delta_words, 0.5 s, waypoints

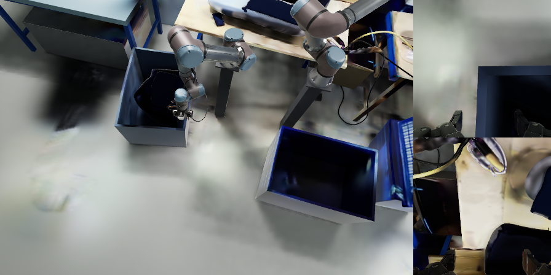R 940 903 1348, 11 88 45, -97 -1 26, 87. L -118 1582 839, 0 100 0, -100 0 8, 70. Camera 2044, 3 92 40, 100 -3 0

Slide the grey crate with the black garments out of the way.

R open 1 L right 6 down 37 near 1 cw 1 close 26
